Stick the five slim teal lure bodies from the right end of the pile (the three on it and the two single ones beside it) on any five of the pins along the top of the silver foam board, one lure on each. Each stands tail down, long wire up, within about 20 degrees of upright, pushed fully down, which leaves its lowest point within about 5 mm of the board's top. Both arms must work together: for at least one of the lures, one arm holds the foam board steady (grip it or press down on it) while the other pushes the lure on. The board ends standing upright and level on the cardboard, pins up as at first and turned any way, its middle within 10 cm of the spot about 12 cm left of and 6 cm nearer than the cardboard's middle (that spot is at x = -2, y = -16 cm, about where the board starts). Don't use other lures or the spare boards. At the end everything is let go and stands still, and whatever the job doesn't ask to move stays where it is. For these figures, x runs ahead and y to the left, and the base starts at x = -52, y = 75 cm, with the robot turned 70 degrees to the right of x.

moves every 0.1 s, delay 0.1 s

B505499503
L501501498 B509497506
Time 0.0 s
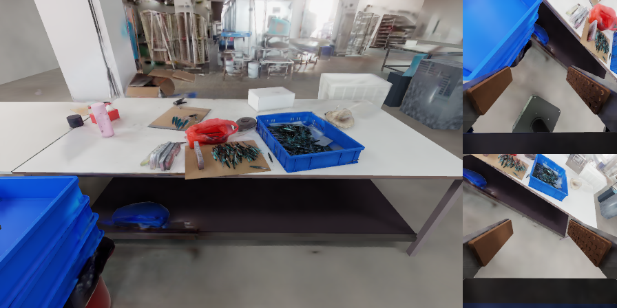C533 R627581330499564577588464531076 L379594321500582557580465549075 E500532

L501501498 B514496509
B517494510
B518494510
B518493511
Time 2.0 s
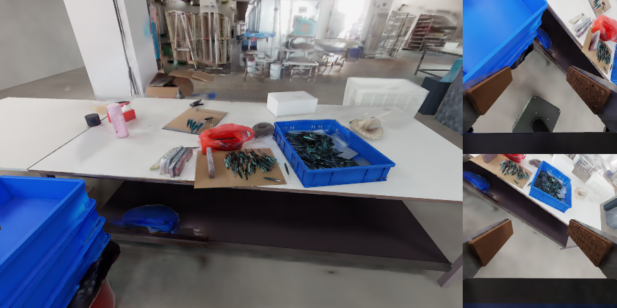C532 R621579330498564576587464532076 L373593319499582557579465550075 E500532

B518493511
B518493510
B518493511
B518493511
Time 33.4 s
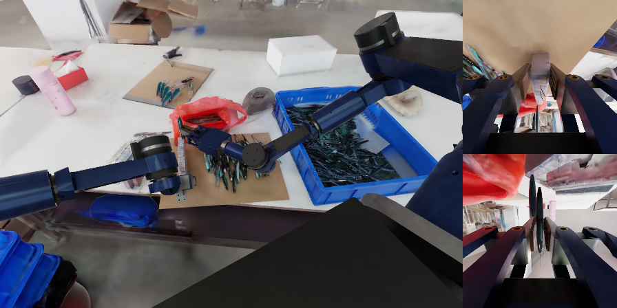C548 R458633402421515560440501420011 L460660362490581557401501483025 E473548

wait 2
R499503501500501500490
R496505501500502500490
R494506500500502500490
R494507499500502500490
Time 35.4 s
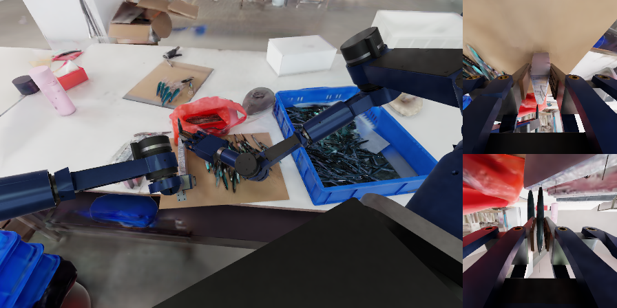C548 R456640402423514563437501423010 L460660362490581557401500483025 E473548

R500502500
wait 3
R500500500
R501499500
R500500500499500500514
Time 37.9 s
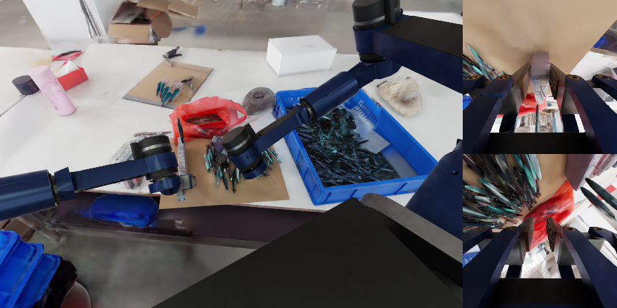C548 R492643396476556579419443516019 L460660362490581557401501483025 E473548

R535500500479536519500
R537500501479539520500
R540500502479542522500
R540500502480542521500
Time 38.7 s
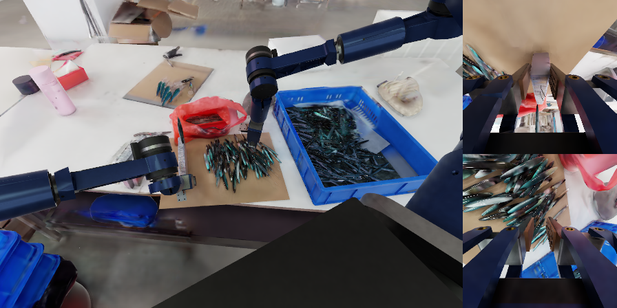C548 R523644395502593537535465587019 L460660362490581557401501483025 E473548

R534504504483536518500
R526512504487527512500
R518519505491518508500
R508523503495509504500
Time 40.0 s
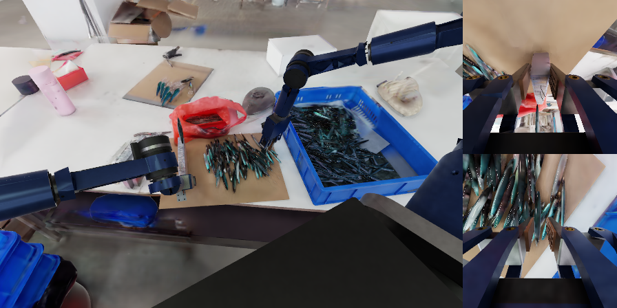C548 R535658397490599514579500561019 L460660362490581557402500483024 E473548

R499508501
R499510501500502500500
R499512501
R498512501500501500500
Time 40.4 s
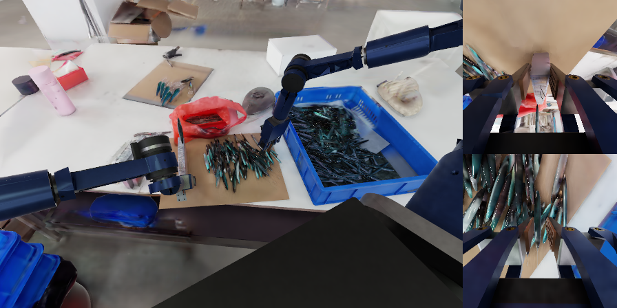C548 R535661398490599514581500558019 L460660362490581557402500483024 E473548

R499509501
R500507500
R500505500
R499503500
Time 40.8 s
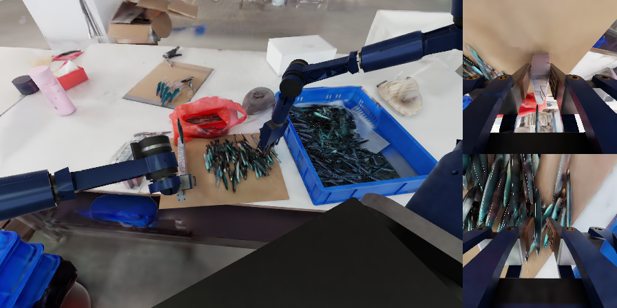C548 R534665398490599514582500558019 L460660362490581557402500483024 E473548

hold
hold
hold
hold
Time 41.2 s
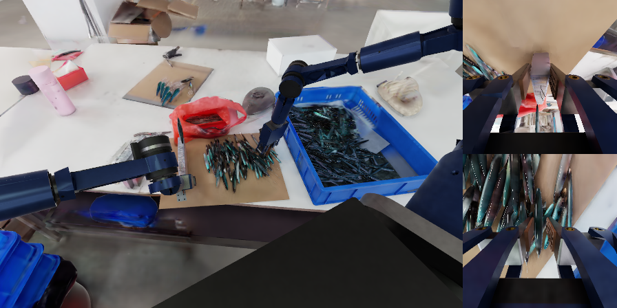C548 R534665398490599514582500558019 L460660362490581557402500483024 E473548

R500500500500500500481
R500500500500500500481
R500500500500500500490
R500500500500500500490
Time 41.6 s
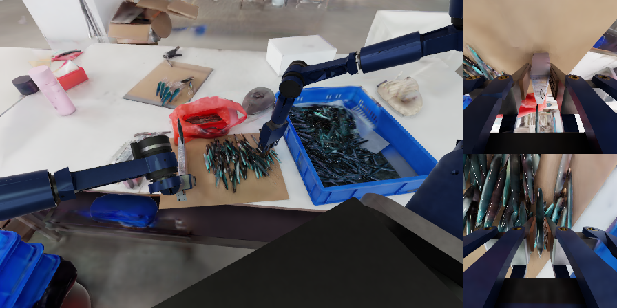C548 R534665398490599514582500558011 L460660362490581557402500483024 E473548

R500500500500500500490
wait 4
R500494500
R500489500
R499479501
R498470501501499500490
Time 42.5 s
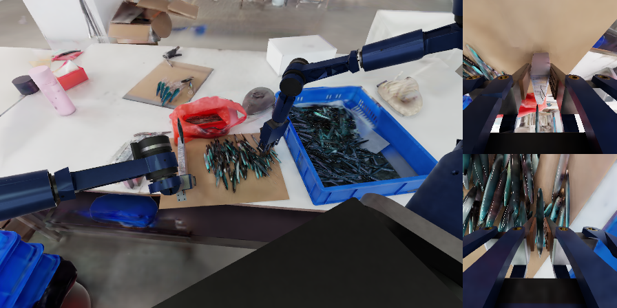C548 R535662398491599514582499558011 L460660362490581557401500483024 E473548

R492468501506490496490
R486469501510483493490
R477477500514473489490
R470485500518465485490
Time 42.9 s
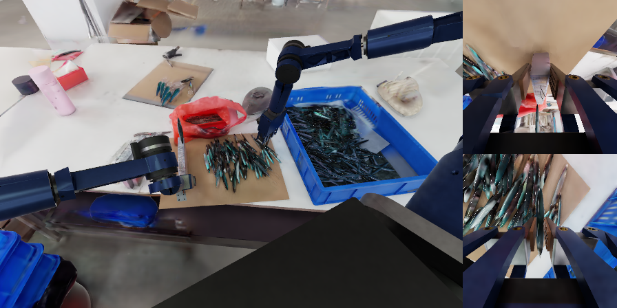C548 R531650398496597523569486571011 L460660362490581557402500483024 E473548

R466488500520461483490
R465490498520460482490
R466491497519462483490
R468491497518463484490
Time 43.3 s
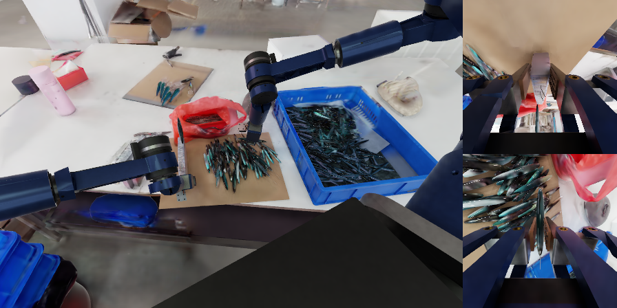C548 R518644399500587550512450586011 L460660362490581557402500483024 E473548

R468491498520463483490
R467491498521462482490
R466491497521462482490
R468492497522464482490
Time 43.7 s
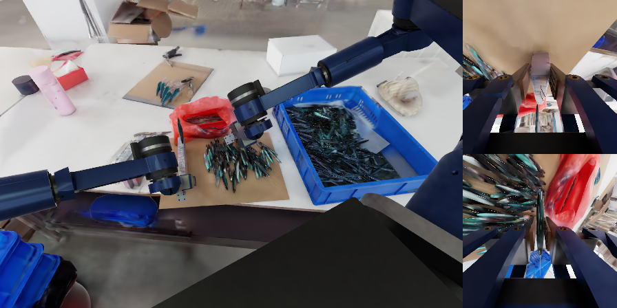C548 R503639400485569571451432555011 L460660362490581557402500483024 E473548

R468492496523465482490
R468492496524465483490
R471493497524468485490
R473493498524470487490
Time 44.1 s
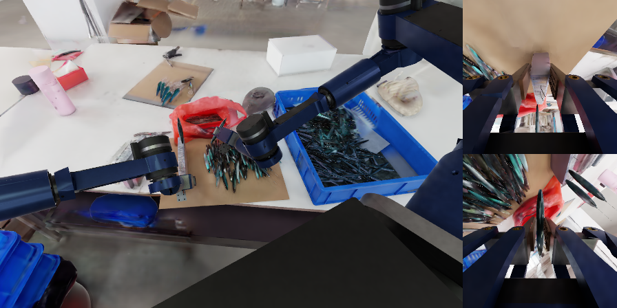C548 R488634398459547578419442493011 L460660362490581557401500483024 E473548

R472493497526470487490
R471492497528470487490
R471493499528473490490
R472496499527476492490
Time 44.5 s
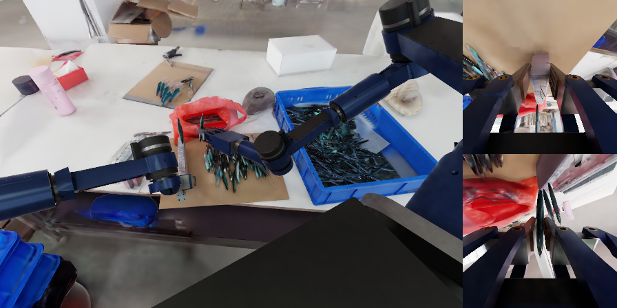C548 R474630397432527568427474437011 L460660362490581557401500483024 E473548

R475502499520484494490
R476506499514491496490
R480509498507498498490
R485511499
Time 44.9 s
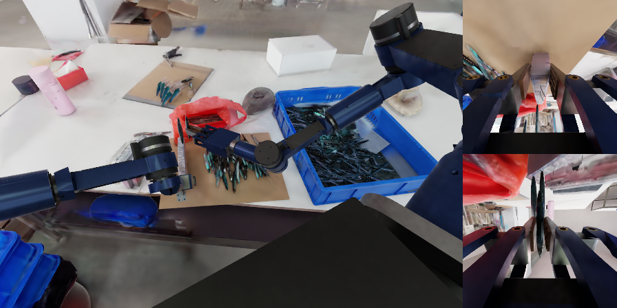C548 R463630397420516558441500419011 L460660362490581557401500483024 E473548

R488508498500502500490
R492505499
R495503499
R499501500
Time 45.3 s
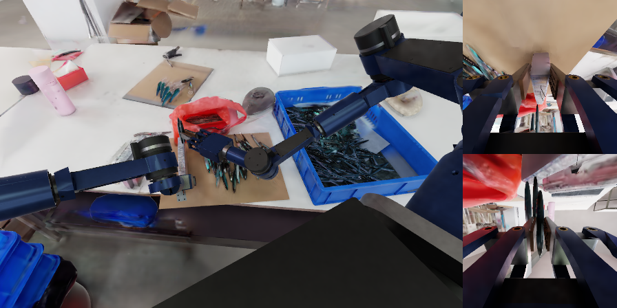C548 R459634397422516560439501421011 L460660362490581557401500483024 E473548

hold
hold
R498501500
R496503499500501500490
R493506499500502500490
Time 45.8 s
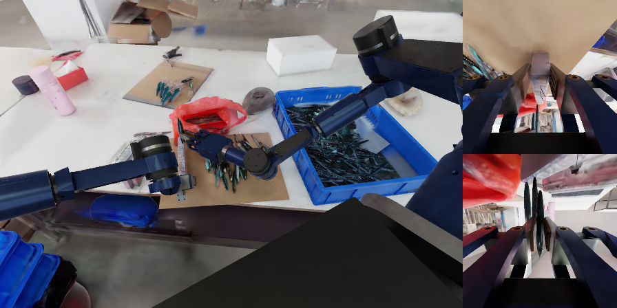C548 R459634397422516560439501421011 L460660362490581557401500483024 E473548

R491507499500502500490
R493506498
R495505498500501500490
R498506499
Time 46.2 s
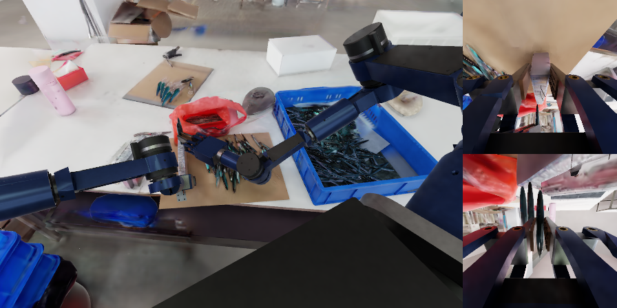C548 R456637396423516562437501422011 L460660362490581557402500483024 E473548

R499507499
R500505500
R500504500
R500503500
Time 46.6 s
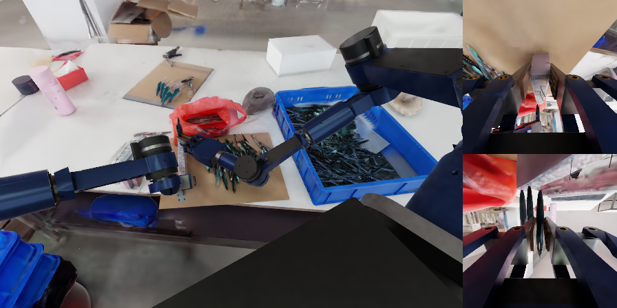C548 R455639397424516563436501423011 L460660362490581557402501483024 E473548

hold
hold
hold
R500502500
R500503500
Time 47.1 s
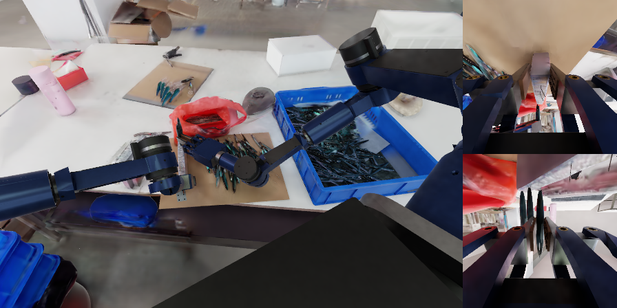C548 R455639397424516563436501423011 L460660362490581557402501483024 E473548

R500505500
R500507500
R500506500
R500505500
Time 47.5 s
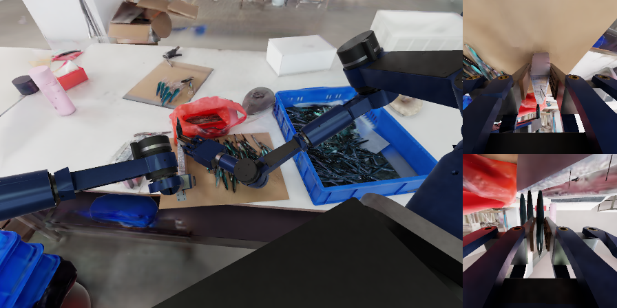C548 R455640397424515563436501423011 L460659362490581557402500482024 E473548

R500503499
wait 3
R500500500
R501500500
R501500500500500500514
R500500500500500500509
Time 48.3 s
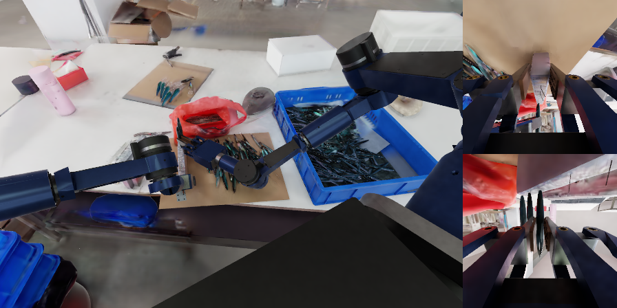C548 R455641397424515563436501423012 L460660362490581557401500483024 E473548

R500501500500500500507
hold
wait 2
R502499498
R505499496
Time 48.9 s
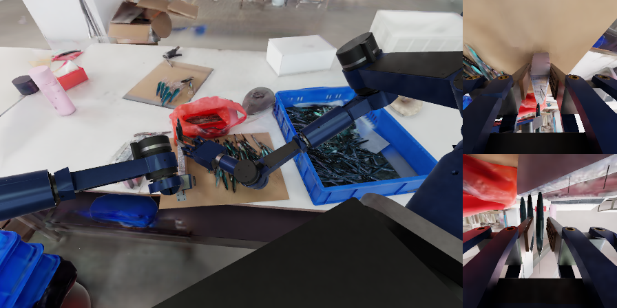C548 R455641396424515563436501423020 L460660362490581557402500483024 E473548

R512499492498502500500
R519499489496503500500
R524500490490508502500
R528500493484514504500
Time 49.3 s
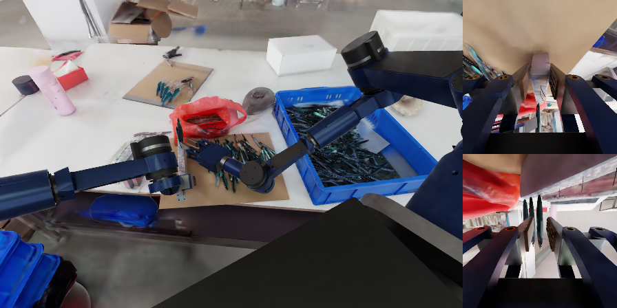C548 R461641392427518565433496426020 L460660362490581557402500483024 E473548

R531501496477520507500
R533501499473526509500
R532499500474528511500
R530499500476528512500
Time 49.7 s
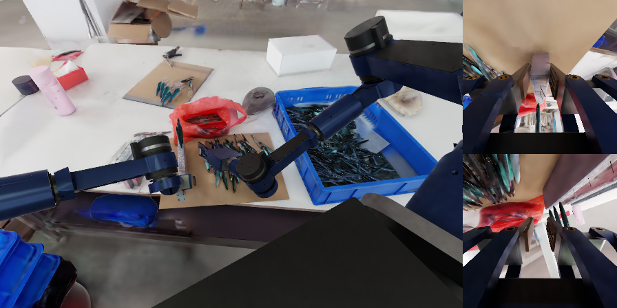C548 R477643392449537577415465461020 L460660362490581557402500483024 E473548

R531499501477530514500
R532499501476532516500
R532500500477532516500
R531499501480533516500
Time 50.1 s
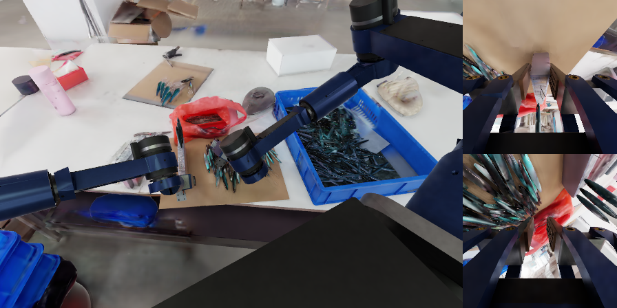C548 R491644391475559577422441520020 L460660362490581557402500483024 E473548

R531499502481535518500
R534499501481537519500
R533499502482537518500
R532499503483536518500
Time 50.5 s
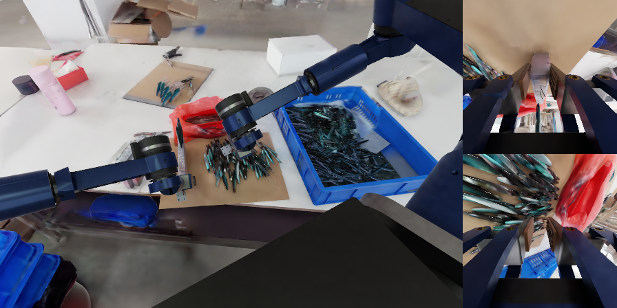C548 R506644390496577564466439572020 L460660362490581557402500483024 E473548

R533500502482537519500
R536499503482540519500
R534499503483539518500
R535500504483538517500
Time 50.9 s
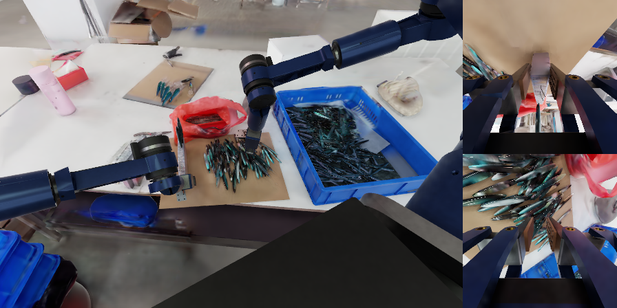C548 R520645389501592540530462587020 L460660362490581557402500483024 E473548

R533504503483536516500
R530506504484534515500
R521514503489523510500
R513520505494513505500
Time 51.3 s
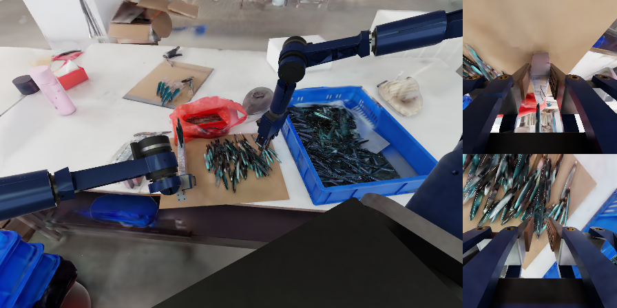C548 R532647390492598518576494565020 L460660362490581557401500483024 E473548

R506523503497507502500
R501524503
R499518502
R500511501
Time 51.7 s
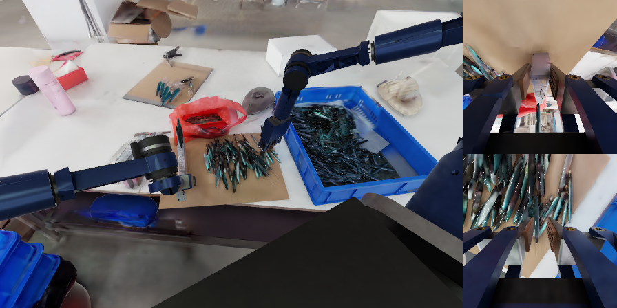C548 R534656392490598514582500558020 L460660362490581557402500483024 E473548

R500505500
hold
hold
hold
